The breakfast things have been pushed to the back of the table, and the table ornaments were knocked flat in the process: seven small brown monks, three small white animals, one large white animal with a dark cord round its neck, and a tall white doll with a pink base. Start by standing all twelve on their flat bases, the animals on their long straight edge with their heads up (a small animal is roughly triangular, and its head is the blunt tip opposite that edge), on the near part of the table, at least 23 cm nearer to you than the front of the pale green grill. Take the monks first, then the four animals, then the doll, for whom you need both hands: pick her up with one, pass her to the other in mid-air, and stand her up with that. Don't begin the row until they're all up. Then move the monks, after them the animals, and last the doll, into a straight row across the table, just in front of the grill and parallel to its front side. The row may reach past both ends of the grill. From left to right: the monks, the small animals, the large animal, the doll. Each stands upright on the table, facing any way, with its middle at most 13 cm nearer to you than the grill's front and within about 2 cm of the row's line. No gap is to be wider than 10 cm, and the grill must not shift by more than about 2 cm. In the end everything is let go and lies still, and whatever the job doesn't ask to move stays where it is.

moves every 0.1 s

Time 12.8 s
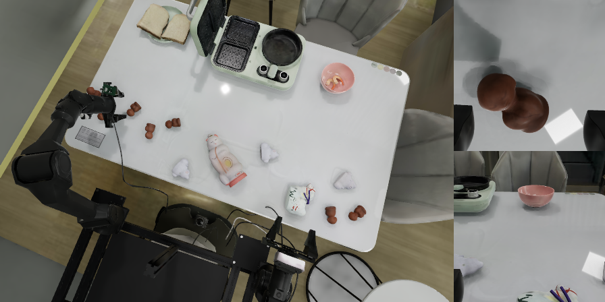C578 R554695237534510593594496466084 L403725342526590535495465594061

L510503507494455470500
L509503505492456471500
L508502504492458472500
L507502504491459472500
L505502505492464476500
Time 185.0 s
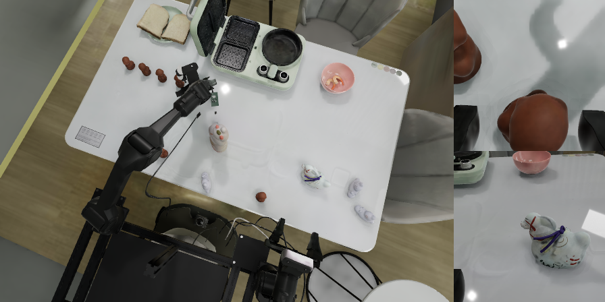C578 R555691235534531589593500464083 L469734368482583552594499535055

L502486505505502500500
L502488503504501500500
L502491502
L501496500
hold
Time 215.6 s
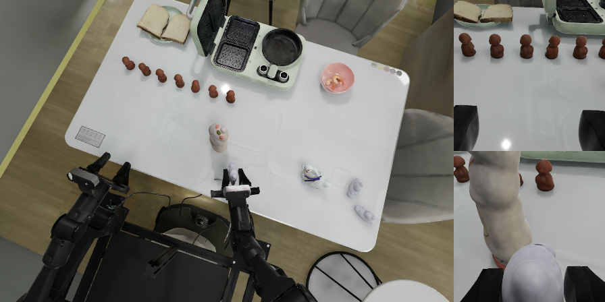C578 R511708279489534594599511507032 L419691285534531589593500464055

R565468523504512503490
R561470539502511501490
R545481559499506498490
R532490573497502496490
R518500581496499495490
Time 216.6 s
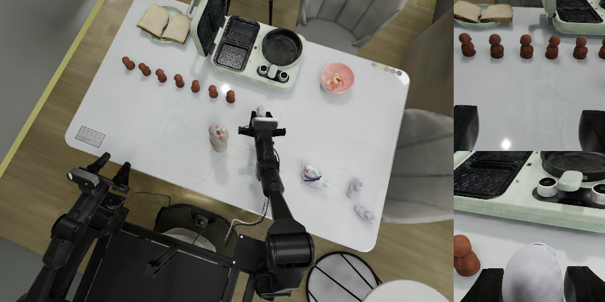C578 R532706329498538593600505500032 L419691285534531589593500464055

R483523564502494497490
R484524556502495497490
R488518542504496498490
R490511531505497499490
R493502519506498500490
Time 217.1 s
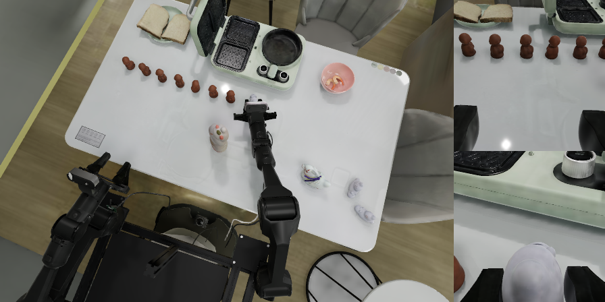C578 R527726349494542591600501507032 L419691285534531589593500464055

R495496513507499501490
R497489510508500501490
R497485509508500501490
R497482508507500501523
R498481507506500501523
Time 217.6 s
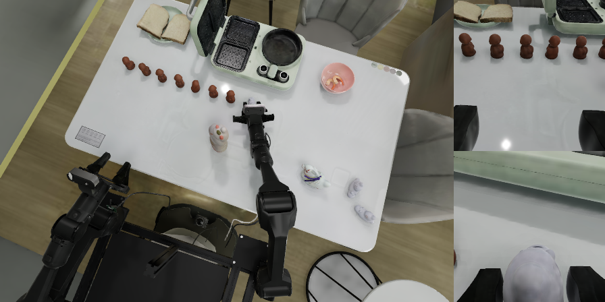C578 R527733349493542591600500507036 L419691285534531589593500464055

R498478507506500501518
R498477507505500502500
R498477506505500501500
R498477506505500501500
R498477506505500501500
R498477506505500501500
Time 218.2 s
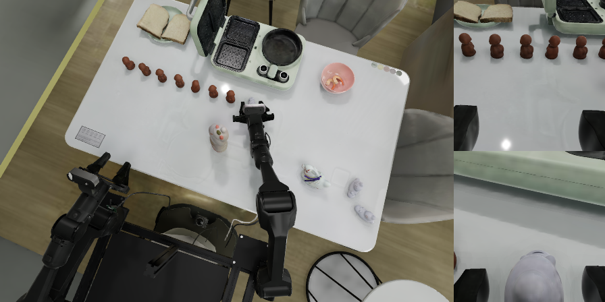C578 R527733350493541591600500507053 L419691285534531589593500464055

R499480505505500501500
R499483504504500501500
R499488502
R499493501
R499497501
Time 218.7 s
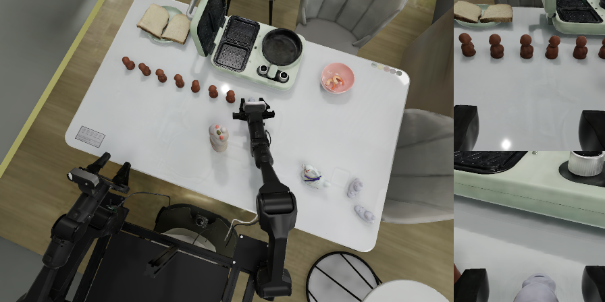C578 R527728351493537592600501507053 L419691285534531589593500464055

hold
hold
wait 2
R501492490
R502482481
R507474466499500498530
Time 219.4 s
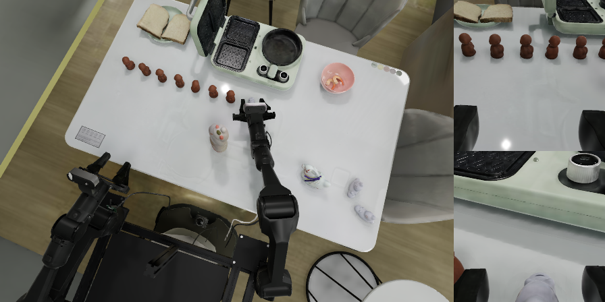C578 R527724348493537593600501507060 L419691285534531589593500464055

R511470456498501497530
R523473449492500489516
R535478447487500483500
R547485447482499477500
R552492447478499475500
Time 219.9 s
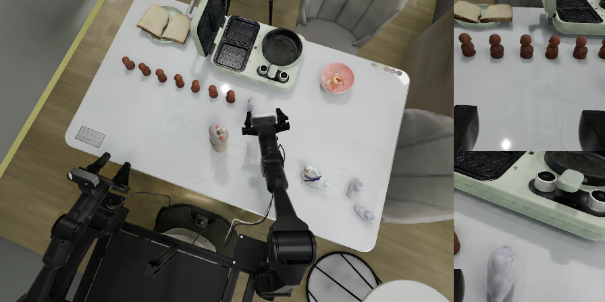C578 R537706329499545589598483510083 L419691285534531589593500464055

R554503446474496475500
R554510445472494476500
R554516443470492480500
R552519442468489483500
R547525438466486489500
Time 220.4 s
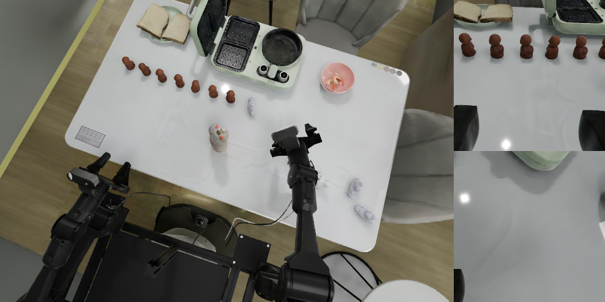C578 R560701308510569572586457529083 L419691285534531589593500464055

R543527436465483493500
R539531435466480499500
R536535435467478504500
R533536438470478510500
R531537441473478514500
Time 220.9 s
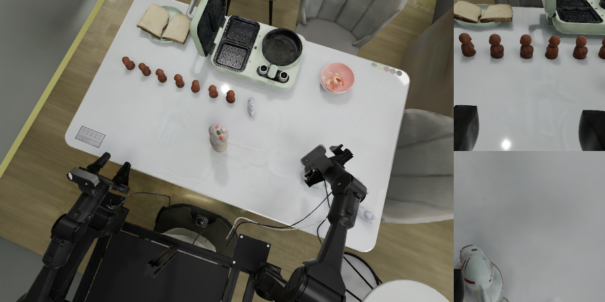C578 R580703287505587548572463559083 L419691285534531589593500464055

R524535449478480516500
R516531456483483517500
R501526470488488516500
R488522481491493515500
R481521488492496515500
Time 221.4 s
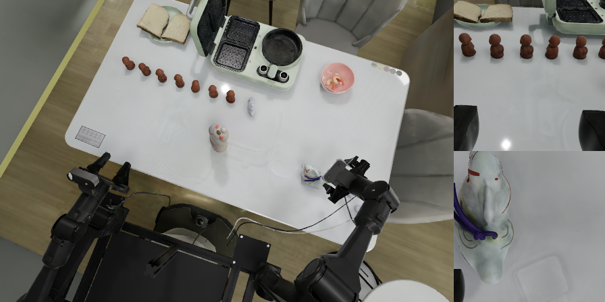C578 R593706275495593536561474575083 L419691285534531589593500464055

R479521489492497515500
R479521489492497515500
R479521489492498515500
R481517490493498513500
R485511491494498510500
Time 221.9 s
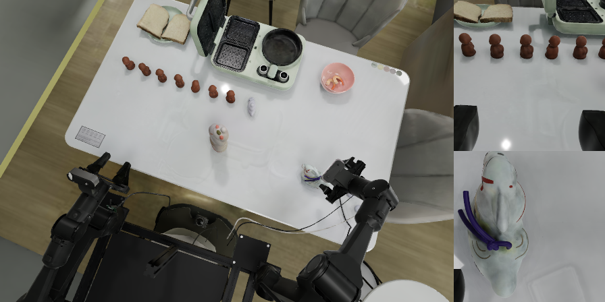C578 R591710275487594532562482576083 L419691285534531589593500464055

R489506492496498507500
R493503494497499504500
R496501497
R497501498
R498501499
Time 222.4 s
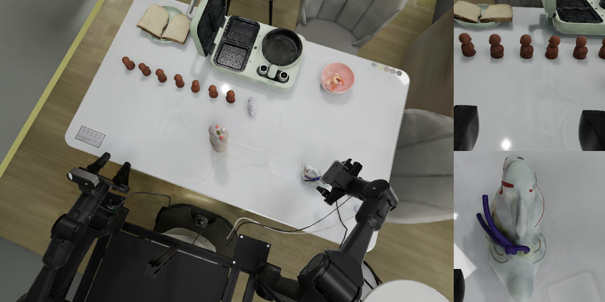C578 R589711273483594530562487577083 L419691285534531589593500464055

hold
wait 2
R495510500497498503500
R491519500495496506500
R489533501493495508500
R489542503493496507500
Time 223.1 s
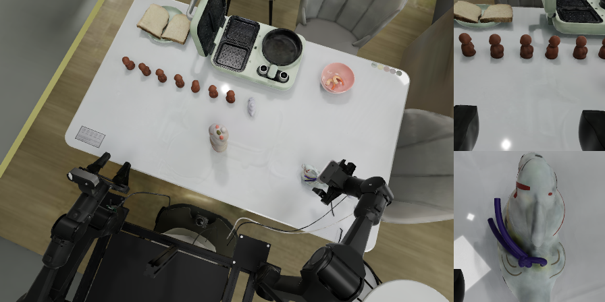C578 R586719273476594523561496579083 L419691285534531589593500464055

R490542504496497505500
R492539505498498503500
R494530505
R495523505
R497513503501499499460
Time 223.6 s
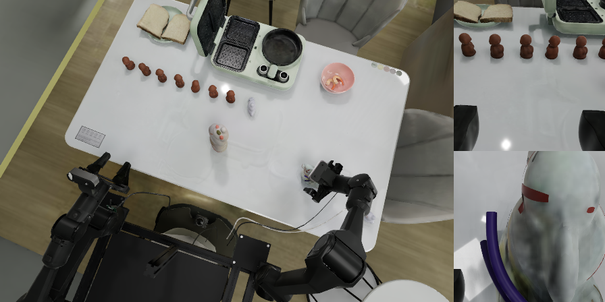C578 R583732274472594519560501580076 L419691285534531589593500464055

R498506502501499499460
R499502501500498499460
R498501500500498500460
R498500500500498500460
R499500500500499500460
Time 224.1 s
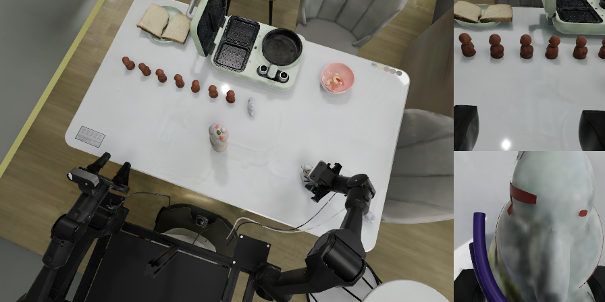C578 R583733274472594520559501580057 L419691285534531589593500464055

R500490501
R501479502501500499490
R501481502
R502483502
R503487501
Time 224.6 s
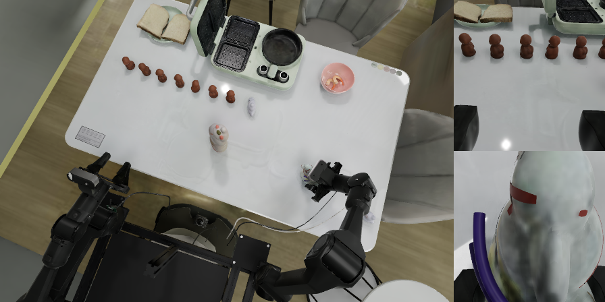C578 R583731274472594519558501581057 L419691285534531589593500464055

R503489501
R503490501
R503490501
R502491501
R502495501
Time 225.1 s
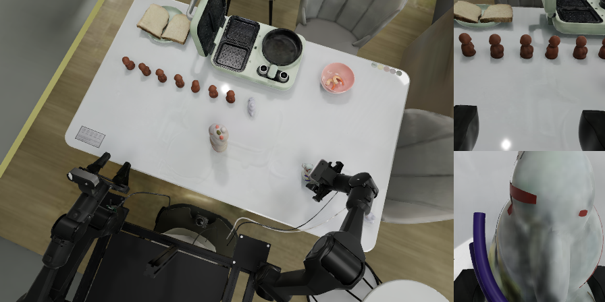C578 R583729275473594520559500581057 L419691285534531589593500464055

R501498500
hold
R502487505500503500490
R504474510500505500490
R512475530500514499490
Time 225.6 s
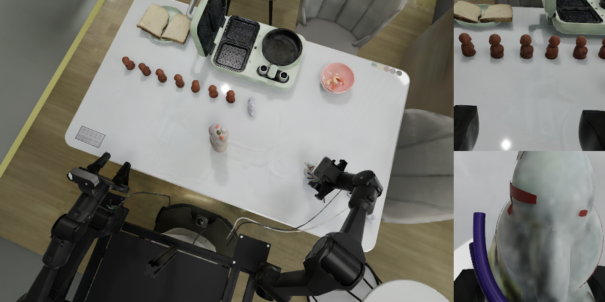C578 R585724277474594522562499578057 L419691285534531589593500464055

R519482548500522499490
R525489563502530499490
R526492570504534500490
R528489573508536500490
R529484574511536500490
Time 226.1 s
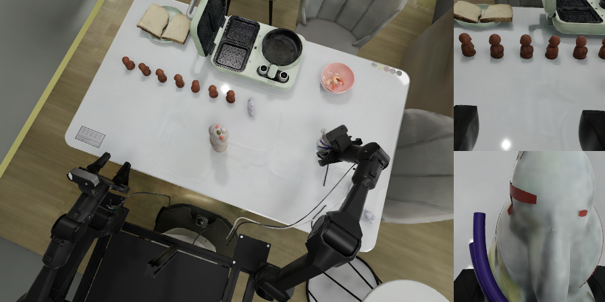C578 R594719300485594531586497551057 L419691285534531589593500464055

R528483569514534501490
R526482564515531501490
R521491551514523500490
R517499539513517498490
R511505525510508497490
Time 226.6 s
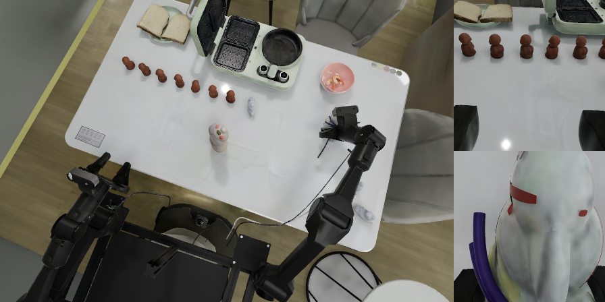C578 R601723320495590542599499513057 L419691285534531589593500464056

R509506519509504495490
R508502514508502495490
R507498514508501494490
R506496512507500495525
R505496510506500495525
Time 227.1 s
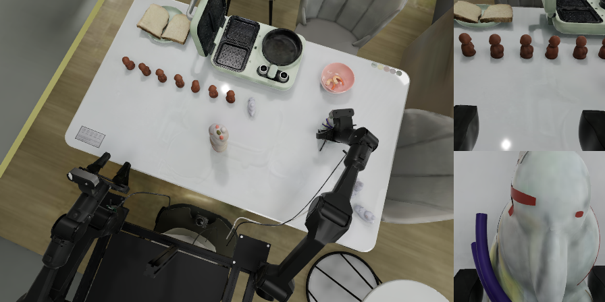C578 R602730321496591542599499512060 L419691285534531589593500464056

R505482506506500496519
R506471503505501496500
R506460501506501496500
R508453499506502496500
R509456499506502496500
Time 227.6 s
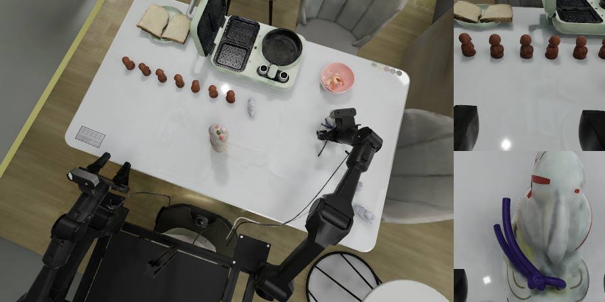C578 R601724319495591541599500513079 L419691285534531589593500464056

R508464499506502496500
R507474501506502496500
R507480504506502496500
R507485506506502496500
R508487506506502496500
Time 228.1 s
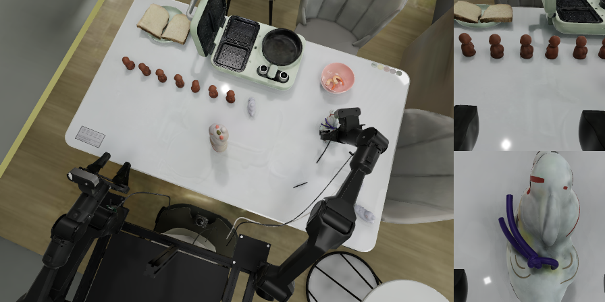C578 R601719317495591541599500512079 L419691285534531589593500464056

R508487506506502496500
R508486507506502495500
R507487507505501496500
R505491505504501497500
R503496503
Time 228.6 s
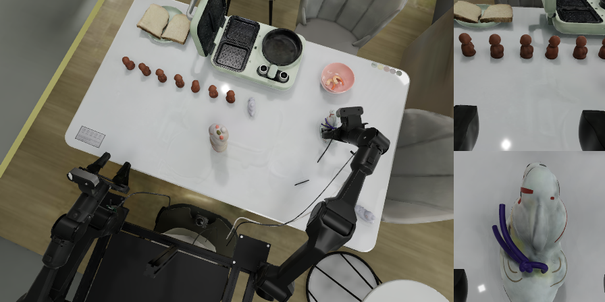C578 R602717318498589545599496511079 L419691285534531589593500464056

R502497502
hold
hold
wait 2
R500488493
R500475486
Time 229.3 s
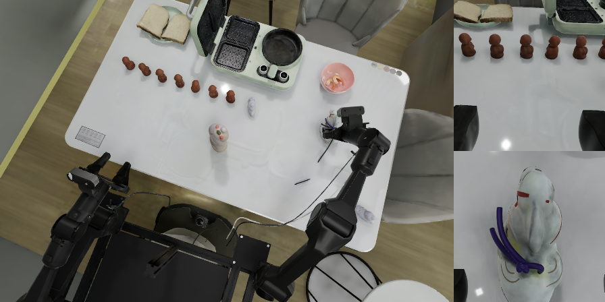C578 R603714318500589546599495510079 L419691285534531589593500464056

R506468470500505501481
R512468456499510502481
R520493441497518504491
R525517433496523506500
R527531429496526505500
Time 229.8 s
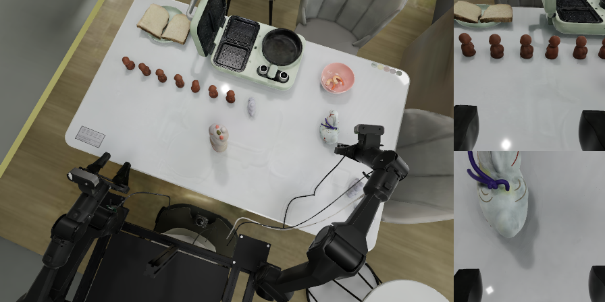C578 R608706299505589545600497494061 L419691285534531589593500464056

R527535428497527504500
R525531431498527503500
R524529432499527501500
R520525442500523501500
R516522452500520500500
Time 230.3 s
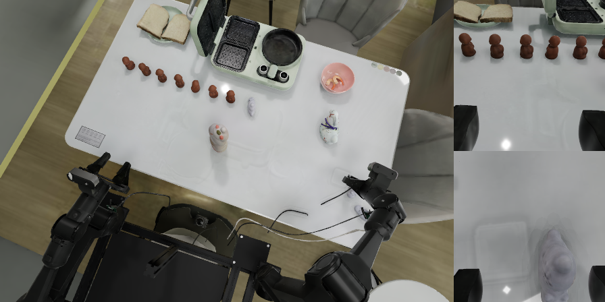C578 R618716270519590538590499457061 L419691285534531589593500464056

R510516472500512501500
R505512488500506501500
R501510497
R500510500
R499511500498500503500
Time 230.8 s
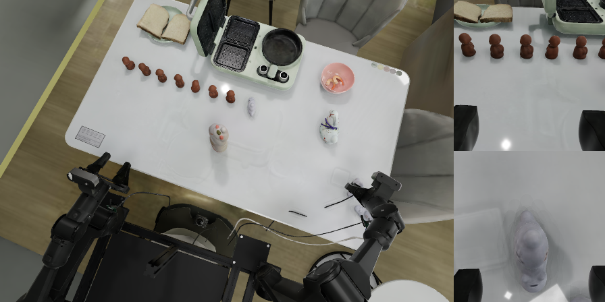C578 R620717263524590537586498448061 L419691285534531589593500464056

R499511500498500503500
R499510500499500503500
R499508500
R500505500
R500502500
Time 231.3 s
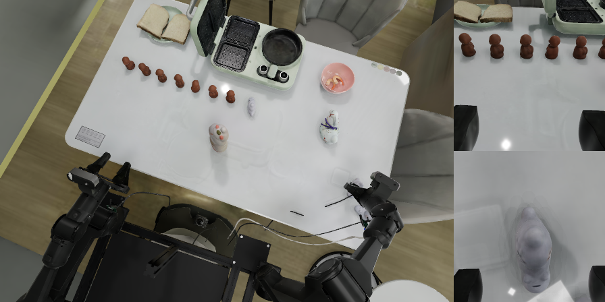C578 R620719263522590537585500448061 L419691285534531589593500464056

hold
hold
hold
hold
hold
R502505502500497499500
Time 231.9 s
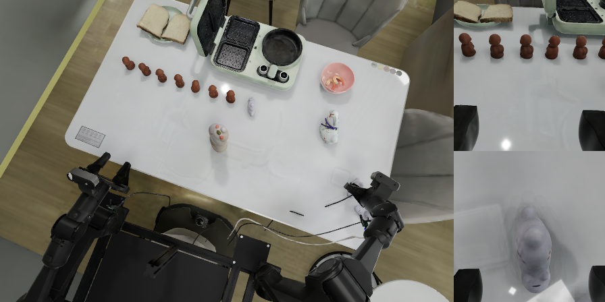C578 R620719263522591536585500448061 L419691285534531589593500464056

R505511504500494499500
R506520507500491499500
R508526509500490498500
R507528512500492498500
R506529513501495498500
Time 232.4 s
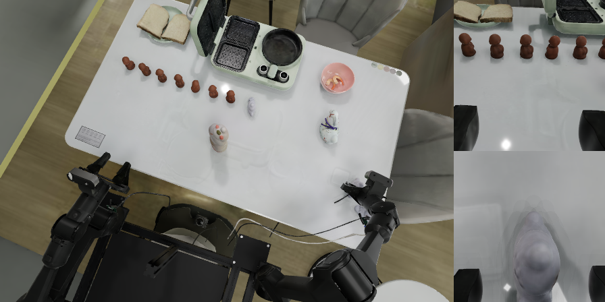C578 R621728265517591538591501458061 L419691285534531589593500464056

R504523512
R503518511
R500509508500499499460
R499503505500499499460
R499499504500500499460
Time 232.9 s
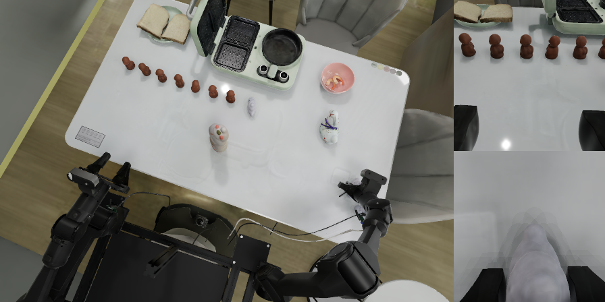C578 R623736268517591538591500459033 L419691285534531589593500464056

R499498503500500499468
R500498503500500499468
R500498502500499499468
R499489501
R499481500501500499490
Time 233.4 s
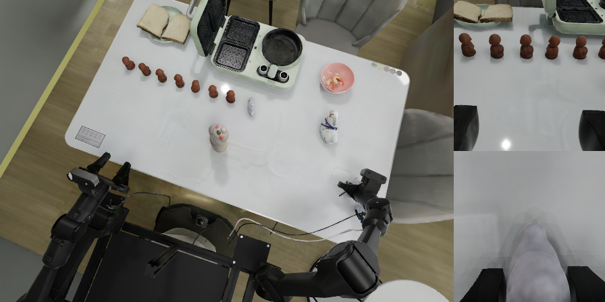C578 R623736268517591538591500459033 L419691285534531589593500464056

R499483500
R499486500
R499492500
R499494499
R499494499
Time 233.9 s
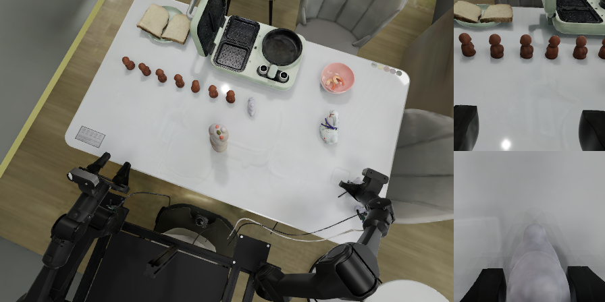C578 R622733268518590539591500459033 L419691285534531589593500464056

R499494499
R500495499
R500497499
hold
hold
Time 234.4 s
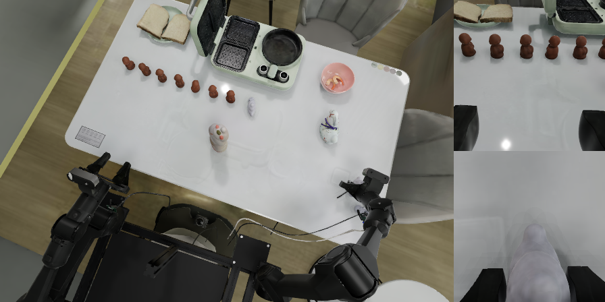C578 R622732268517590539591500459033 L419691285534531589593500464056

hold
R499485504
R496470509501500499490
R487455524503498497490
R479448537505497496490
R469446548506496496490
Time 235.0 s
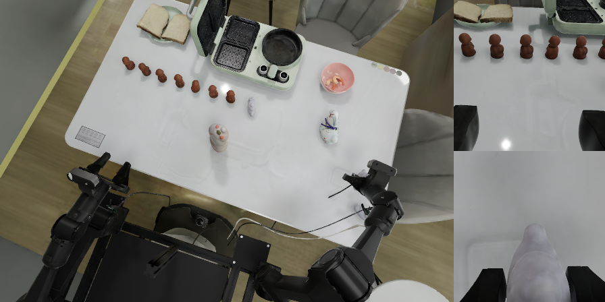C578 R620719274520589542592498460033 L419691285534531589593500464056

R463447554506496496490
R458458559505497497490
R456468563504497499490
R454480566503499500490
R453490568502500501490
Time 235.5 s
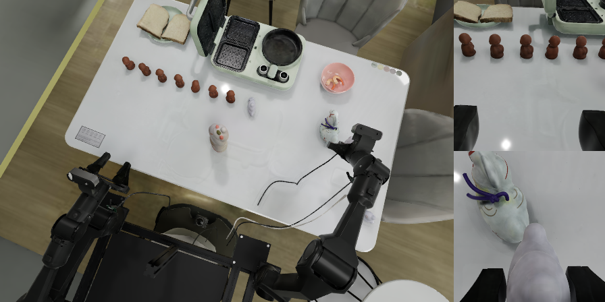C578 R600701301519585548594499465033 L419691285534531589593500464056

R454505567500501502490
R456513566499502501490
R459525562498504501490
R462534558498505500490
R467539549498505499490
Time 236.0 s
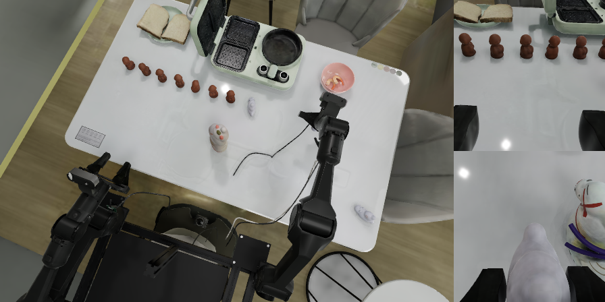C578 R582712326518589543592501461033 L419691285534531589593500464056

R472540541499504498490
R481534531501503497490
R488526525504502497490
R495519516504500496490
R500514511504499496490
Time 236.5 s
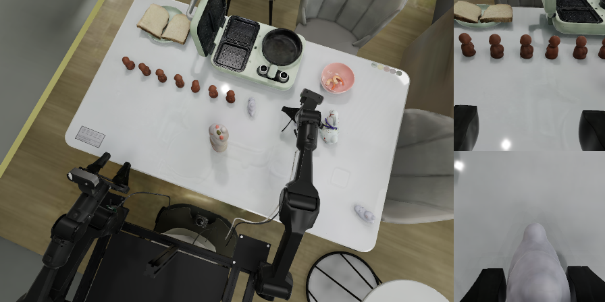C578 R574729335519590539590500457033 L419691285534531589593500464056

R501508508504498496490
R501506507504498497490
R501502506503498497522
R501499505503498497522
R501496504503499497518
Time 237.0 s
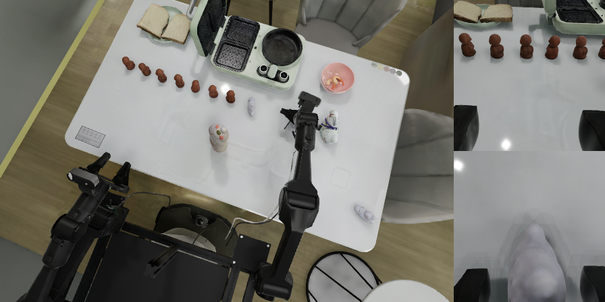C578 R574734335519590539590500457052 L419691285534531589593500464056

R501495504503499497500
R501493505503498497500
R501492505503498496500
R501491505503498496500
R501492504502498497500
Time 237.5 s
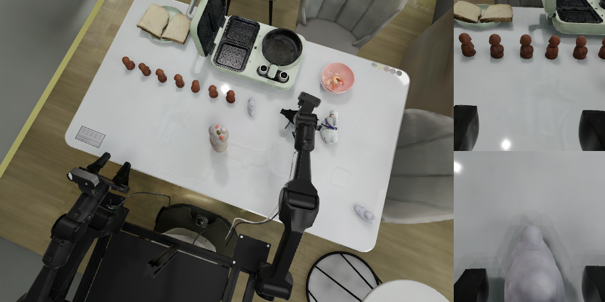C578 R575735335520590539590499457053 L419691285534531589593500464056

R500493503
R499494503
R499495502
R500496502
R500497501
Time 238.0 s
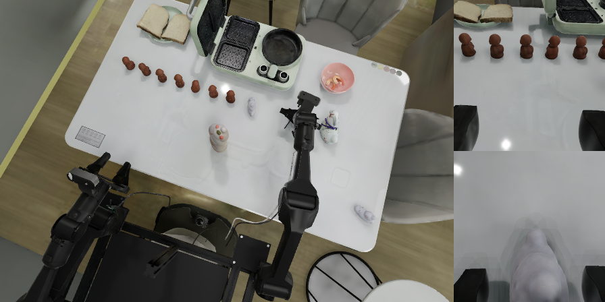C578 R574733336520589540591498458053 L419691285534531589593500464056

hold
hold
hold
R497488495
R494477489
R494463477498503501507
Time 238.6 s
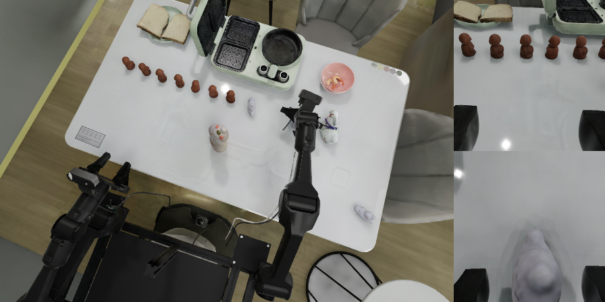C578 R574729335521588542591498458053 L419691285534531589593500464056

R495457468496506502507
R511470452493516504500
R525485440491525506500
R537505432490533506500
R544516429489537506500
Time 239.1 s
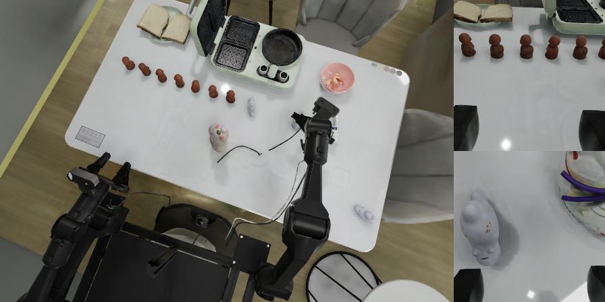C578 R580713316526591531577499436060 L419691285534531589593500464056

R545520430490539505500
R543521431490539505500
R542520430491540504500
R541520429491540503500
R539520427491540502500
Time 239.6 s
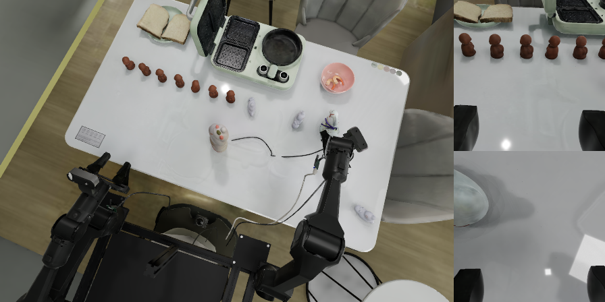C578 R596715294533594512539498408060 L419691285534531589593500464056

R538520426491540501500
R536519425491541500500
R535518425490541500500
R533516427492541499500
R533514429494541498500
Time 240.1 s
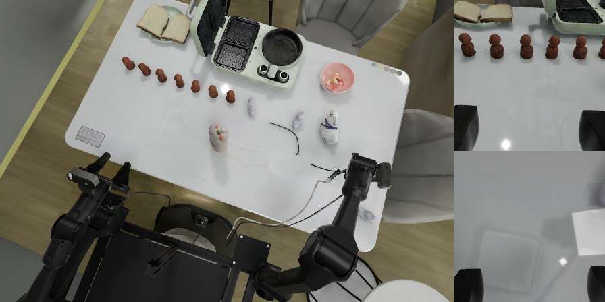C578 R612717271536593493486498401060 L419691285534531589593500464056

R531513432495540497500
R530513434496539497500
R524512443496534498500
R519511450496529498500
R508512464494518500500
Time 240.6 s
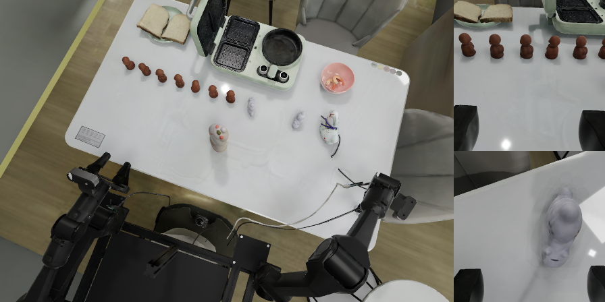C578 R626716252536591482442507419060 L419691285534531589593500464056

R501513474493510502500
R496514480492505504500
R495514482491503505500
R495514482491503505500
R495514482491503505500
